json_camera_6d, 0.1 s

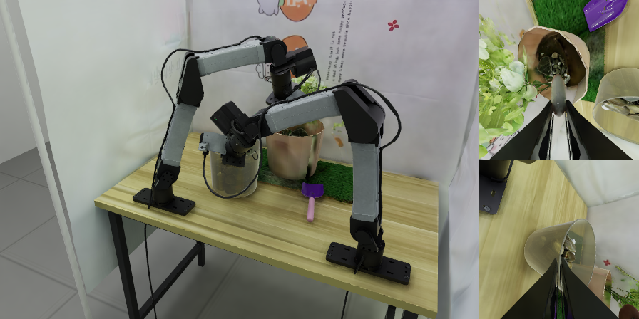R -35 -11 1129, -27 24 93, 12 -95 28, 7. L 148 -153 1199, 19 54 82, -58 73 -35, 20. Camera 676, 0 -88 -47
{"right": {"position": [-0.035, -0.011, 1.129], "rotation": [-0.956, -0.186, -0.226, 0.120, -0.953, 0.277], "gripper": 0.007}, "left": {"position": [0.148, -0.153, 1.199], "rotation": [0.789, 0.411, -0.457, -0.584, 0.735, -0.345], "gripper": 0.020}}

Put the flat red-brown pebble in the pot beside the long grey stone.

{"right": {"position": [-0.034, -0.009, 1.130], "rotation": [-0.960, -0.175, -0.220, 0.108, -0.952, 0.286], "gripper": 0.001}, "left": {"position": [0.155, -0.149, 1.199], "rotation": [0.665, 0.531, -0.526, -0.721, 0.640, -0.266], "gripper": 0.014}}
